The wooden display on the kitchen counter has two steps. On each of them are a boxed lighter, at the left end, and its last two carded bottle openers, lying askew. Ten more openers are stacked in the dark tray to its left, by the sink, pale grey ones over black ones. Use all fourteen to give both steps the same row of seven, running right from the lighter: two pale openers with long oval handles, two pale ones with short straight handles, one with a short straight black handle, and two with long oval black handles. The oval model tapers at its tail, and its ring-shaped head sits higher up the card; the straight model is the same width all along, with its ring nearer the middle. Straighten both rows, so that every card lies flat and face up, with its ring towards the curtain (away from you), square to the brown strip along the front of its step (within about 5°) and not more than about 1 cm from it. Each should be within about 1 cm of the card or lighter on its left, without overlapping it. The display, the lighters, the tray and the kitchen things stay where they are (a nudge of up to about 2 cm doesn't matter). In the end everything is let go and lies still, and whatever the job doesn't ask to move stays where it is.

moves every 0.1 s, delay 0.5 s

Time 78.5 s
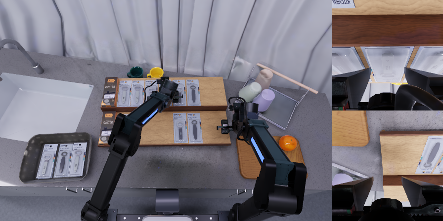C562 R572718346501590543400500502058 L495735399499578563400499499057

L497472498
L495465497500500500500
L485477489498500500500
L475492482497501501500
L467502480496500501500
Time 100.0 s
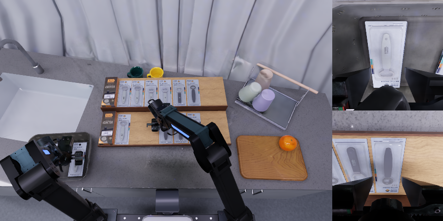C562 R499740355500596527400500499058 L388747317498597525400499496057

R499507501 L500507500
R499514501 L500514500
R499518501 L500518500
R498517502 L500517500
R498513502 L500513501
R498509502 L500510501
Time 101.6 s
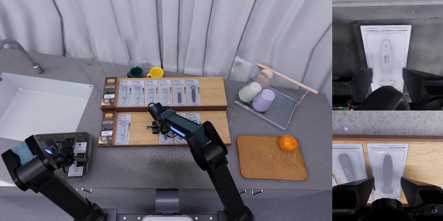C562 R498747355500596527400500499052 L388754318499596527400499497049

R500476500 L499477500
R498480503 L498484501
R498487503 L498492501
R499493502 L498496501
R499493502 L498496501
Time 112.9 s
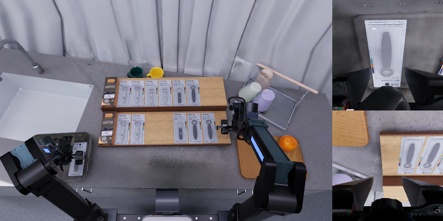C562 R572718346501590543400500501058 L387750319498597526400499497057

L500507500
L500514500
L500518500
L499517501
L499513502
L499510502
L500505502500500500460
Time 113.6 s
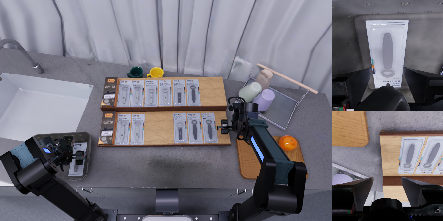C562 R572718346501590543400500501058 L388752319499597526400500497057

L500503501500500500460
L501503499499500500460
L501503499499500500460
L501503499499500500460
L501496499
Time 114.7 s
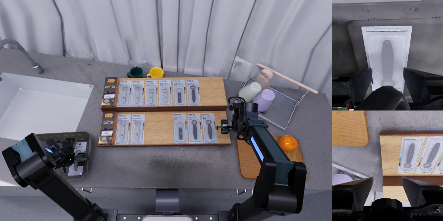C562 R572718346501590543400500501058 L388756319500597526400500498051

L499497500
L498497500
L498498500
L498498500
hold
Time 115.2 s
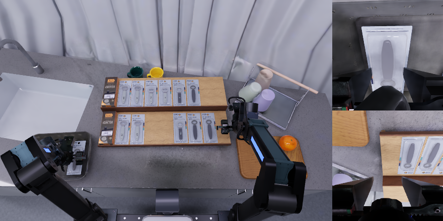C562 R572718346501590543400500501058 L388751319500597525400500498051

hold
hold
hold
L501493501
L502485501
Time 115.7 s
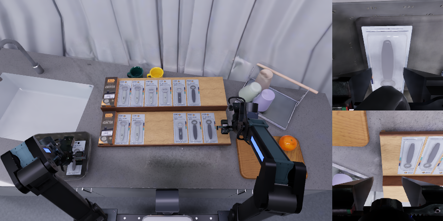C562 R572718346501590543400500501058 L388751319499597525400500498051

L507475503
L513470503
L519471505
L523474506
L529484508
L534492510
L536499511
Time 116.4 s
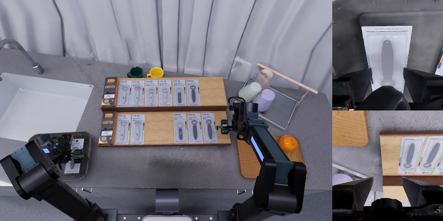C562 R572718346501590543400500501058 L388743319498596526400499498051

L534500512
L533500513
L533500513
L534500514
L533500514
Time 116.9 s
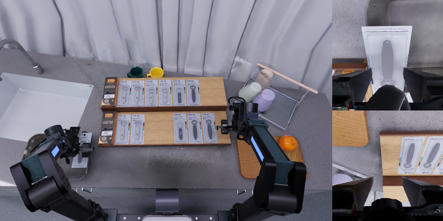C562 R572718346501590543400500501058 L402734324499597526400499500051

L533500514
L532501514501498500490
L533502514
L533501514
L533501515
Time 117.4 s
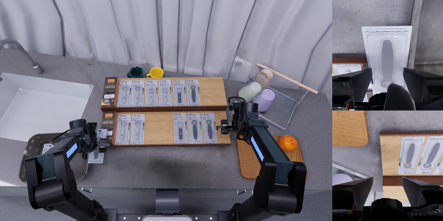C562 R572718346501590543400500501058 L421735329499597525400499500051

L533501514
L533502512
L533502512500499500490
L532502512
L532502513
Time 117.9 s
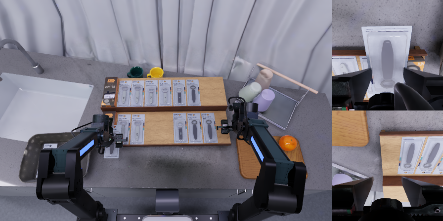C562 R572718346501590543400500501058 L438735335500597526400500500051

L532503513
L532503512
L532503511
L532502512
L532502512
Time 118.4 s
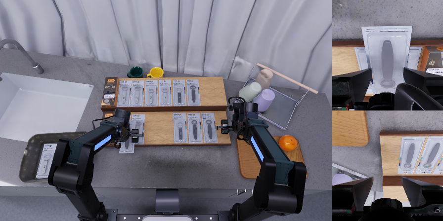C562 R572718346501590543400500501058 L454735341501597526400500501051

L532503512
L532503511
L531503511
L531503511
L531504511
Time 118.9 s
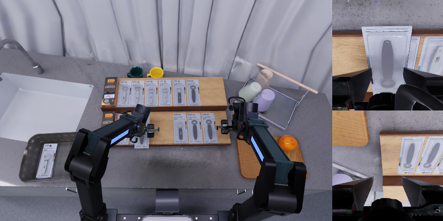C562 R572718346501590543400500501058 L472735347501597526400501500051

L529507510499499501490
L524510509
L516510506
L507513503
L502516501
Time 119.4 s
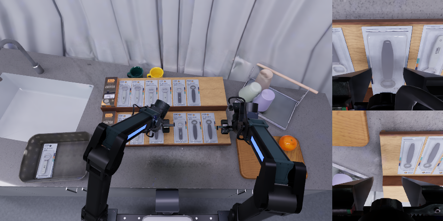C562 R572718346501590543400500501058 L489735352501597526400501500051

L500517502
L499514502
L499510502
L499510502
L499511502
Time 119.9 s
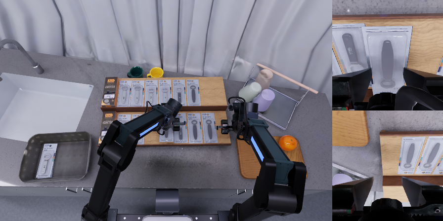C562 R572718346501590543400500501058 L497740354501597524400501501051

L498512501
L498509501
L498507501
L498507502
L498507501
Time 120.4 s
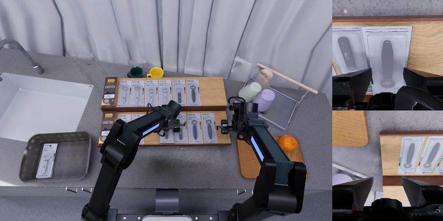C562 R572718346501590543400500501058 L497744354501597524400501501051

L498505500
L498504501
L498504501
L498504501
L499503501
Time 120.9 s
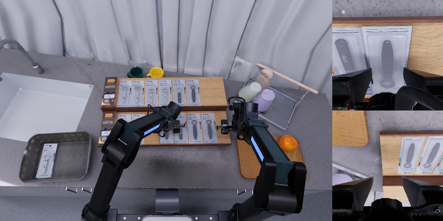C562 R572718346501590543400500501058 L497746354501597525400501501051

hold
hold
hold
hold
L500500500500500500514
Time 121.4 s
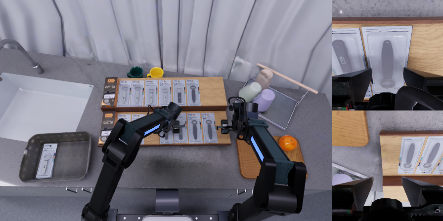C562 R572718346501590543400500501058 L497746354500597525400500500051

L500500500500500500506
hold
hold
hold
hold
hold
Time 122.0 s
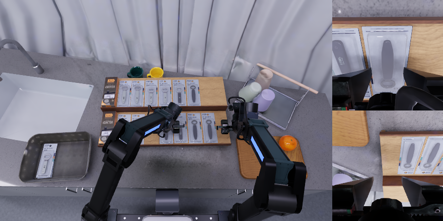C562 R572718346501590543400500501058 L497747355500597525400500500059

R493502500 L500492500
R486503501 L500484499
R475507502 L497473498
R469510501501501500500 L494464499
R466512501 L482474495
R466511502 L471487490
R467512503501502500500 L464497488
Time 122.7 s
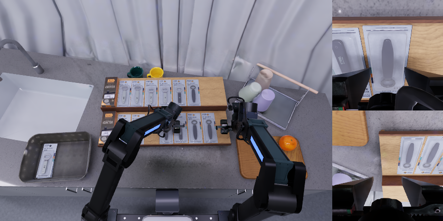C562 R571718347500590543400500501058 L497746355499597525400500500057

R467512502 L466497490
R467511503 L468496492
R467510503501502500500 L468497492
R467509504 L468497492
R467510504502502500500 L468497491
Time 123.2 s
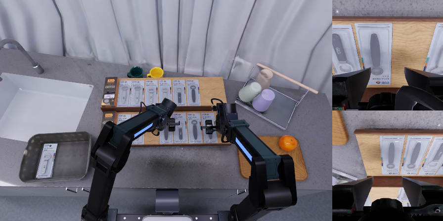C562 R555722348500590544400500499058 L488736352498597525400499498057

R467510504 L468496491
R468510504502502499500 L468497491
R468509504 L468497492
R467510503502501499500 L468497492
R467510503 L467497491
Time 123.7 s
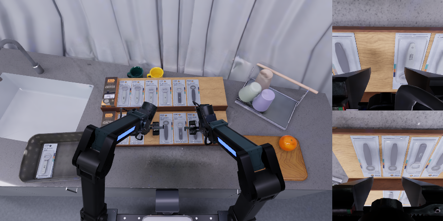C562 R536727350499589546400499499058 L469736347498597524400499498057

R468511503 L468497491501502500500
R468511503501502499500 L468497491
R469512501 L468497491502502499500
R469512501501502499500 L467497491502502499500
R470513501 L468497492501503499500
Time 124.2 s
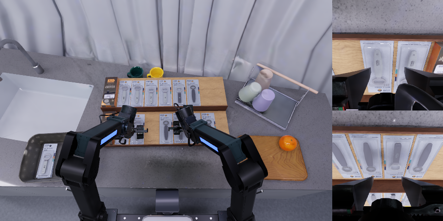C562 R519731353498588548400499498058 L452736342499597524400499497057

R478514501 L468497492501503499500
R486515500 L468497491501503499500
R497511500 L468498490501503499500
R501507499 L468497491502503499500
R503503499 L468497491502503499500
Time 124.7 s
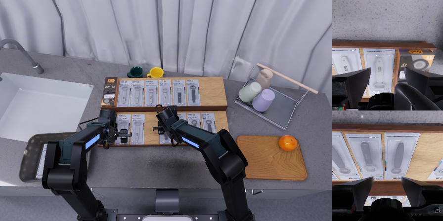C562 R502735355497587550400498498058 L434736338497597524400498496057

R503503499 L469497492502503499500
R503504499 L469497492501503499500
R503504499 L469498491501503498500
R502503499 L469499490501503498500
R501502499 L469500490501503498500
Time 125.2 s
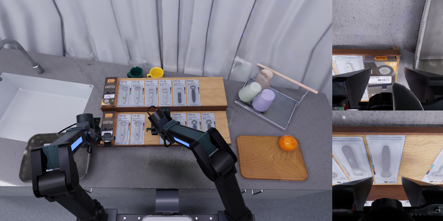C562 R498738355498587550400498499058 L417736333497597524400498496057

L470501491501504499500
L470503491501503499500
L470505491501503498500
L470506491501503498500
L470506491502503498500
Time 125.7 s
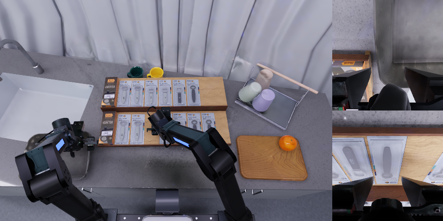C562 R499739355500587550400500500058 L399735329497597525400498496057

L471505491502503499500
L470505492502503499500
L470506492501503498500
L470506492501503498500
L471506491502502498500
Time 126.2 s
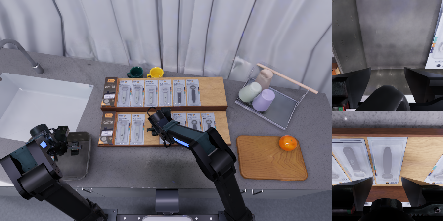C562 R499739355500587550400500500058 L382738324497597524400498496057

L474505493502502498500
L479504494502502498500
L484503496502503498500
L494502499502503498500
L496502500502502498500
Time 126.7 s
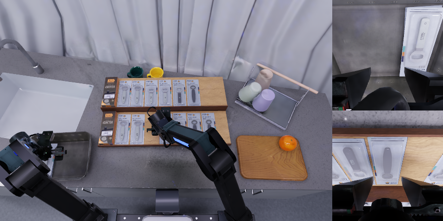C562 R499739355500587550400500500058 L365742320497597524400497496057

L496503501502502498500
L494504499502501498500
L496503499502502498500
L497502500502502498500
L498502501502502498500
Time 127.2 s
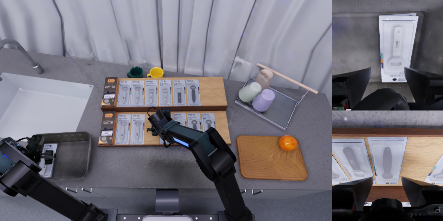C562 R499739355500587550400500500058 L356743317496597524400497497057

L500501502502501497500
L501502502502501497500
L501503501502502498500
L502503501502502498500
L503501503502501498500
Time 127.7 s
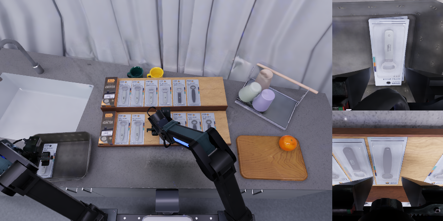C562 R499739355500587550400500500058 L351745316496597524400497497057

L503499504502501499500
L503499504502501498500
L503499503502501498500
L504499503502501498500
L504500502
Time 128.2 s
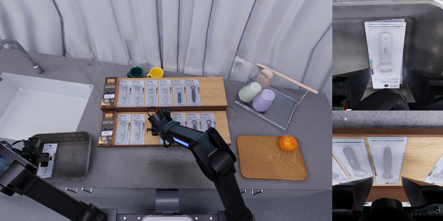C562 R499739355500587550400500500058 L350747316497597524400498497057

L503500501
hold
hold
hold
hold
R500507500501499500500 L500506500
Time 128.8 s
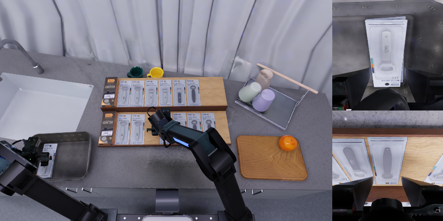C562 R499739355500587550400500500058 L351747316499597525400499498057

R500514501 L500513500
R500518501 L499519500
R499516501 L499519501
R499512502 L498514501
R499509502 L498511501
R499504501501499500460 L499506501501500501460
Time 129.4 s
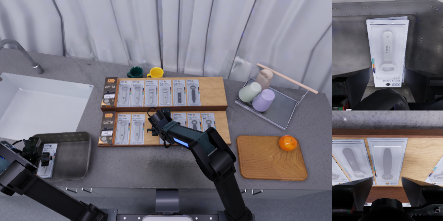C562 R499742355500587550400500500058 L351748316499597526400500498057

R500504500500499500460 L499503501500500501460
R501504499499499500460 L500502500500500500460
R501504499499499500460 L500502500500500500460
R501504499499499500460 L500502500500500500460
R501496499 L500494500
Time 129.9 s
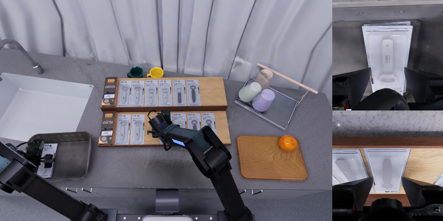C562 R498746355500586551400500500055 L351754316499597526400500498054

R501489499 L500487500
R501482498 L500480500
R500476499 L499476500
R499481502 L498484501
R498489502 L499492500
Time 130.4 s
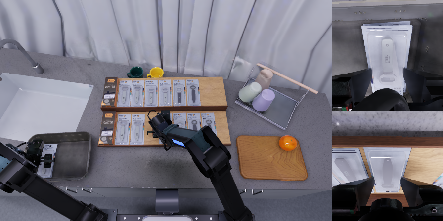C562 R498746356500586551400500500052 L351754317499597526400499498051

R498494502 L499497500
R498494503 L499497500
R498493503 L498497500
R498493502 L498497500
R499494502 L498497501
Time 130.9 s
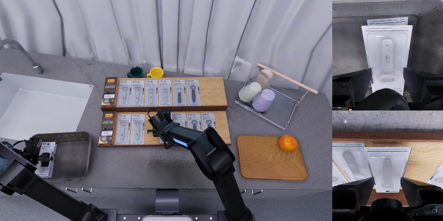C562 R499742355500587550400501499052 L352748316499597526400500498051

R499496502 L499497501
R499498501
hold
hold
hold
hold
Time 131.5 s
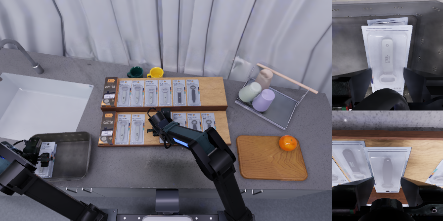C562 R499740355499586550400500499052 L351748316499597526400500498051

R501492501 L503493501
R502485502 L506486502
R506474506 L517481505
R511470509 L526482508
R519477516 L531483509
R524486520 L531484510
R527496522 L532486510
R527498523 L531489509
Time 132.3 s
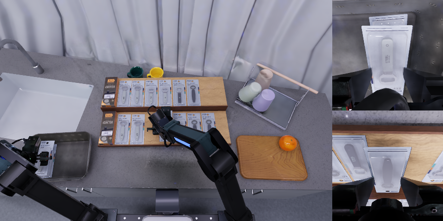C562 R499735356499586551400499499052 L353743317498596527400499499051

R526499525500499499490 L533494510
R526501525 L532498510
R526503524 L532500511
R526503524 L532500512
R526502524 L532500512500499501490
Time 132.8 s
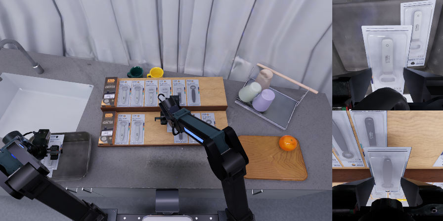C562 R511727366499586551400499500052 L370735322500596527400500500051

R526502524 L531500512
R526502524 L531500512
R526503524499500499490 L531500512
R525503524 L532500513
R525504524 L531500512500497501490
